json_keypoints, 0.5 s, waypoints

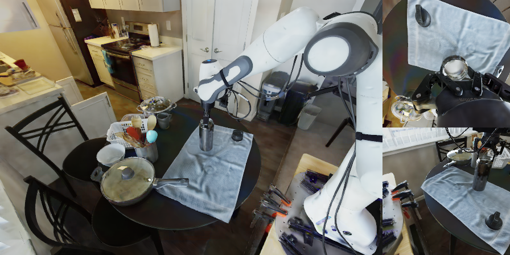R 624 -68 242, -1 -3 -100, -49 87 -2, 75. Camera 196 554 824, 51 -58 -63, -76 -65 -2
{"arm": {"points": [625.1, -64.7, 361.7, 647.6, -109.5, 242.8, 601.2, -27.0, 240.6]}}

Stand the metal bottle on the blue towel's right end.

{"arm": {"points": [672.4, -222.8, 357.2, 685.6, -246.2, 237.1, 658.3, -198.9, 237.3]}}
